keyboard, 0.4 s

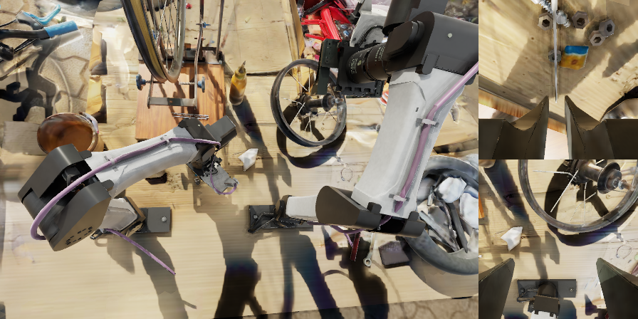R 269 425 288, -1 88 48, 100 1 1, 87. L -59 693 186, 0 100 -2, -70 -1 -72, 16. Camera 712, 12 96 26, 99 -12 0

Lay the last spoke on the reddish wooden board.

L> f1
